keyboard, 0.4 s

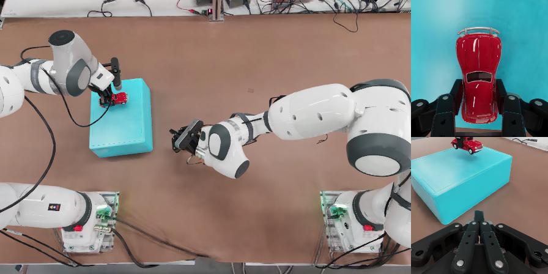R -149 918 341, -71 47 53, 60 0 80, 1. L -406 891 476, 0 100 -3, 23 -3 -97, 40. Camera 1036, -2 94 33, 100 2 0

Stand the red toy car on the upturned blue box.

R> x1 L> d7 f19 s22 x40
